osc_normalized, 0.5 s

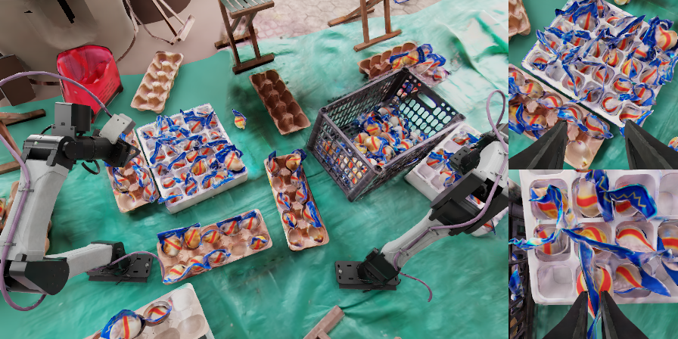R 329 -726 152, 22 -25 -94, -77 -64 -1, 10. L 284 341 292, 52 -30 -80, -50 -87 0, 46. Camera -132 -14 966, 47 -1 -88, 3 -100 2

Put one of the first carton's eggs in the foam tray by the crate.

[-0.007, -0.001, -0.093, 0.000, 0.000, 0.000, 0.91, 0.000, 0.000, 0.000, 0.000, 0.000, 0.000, -0.05]
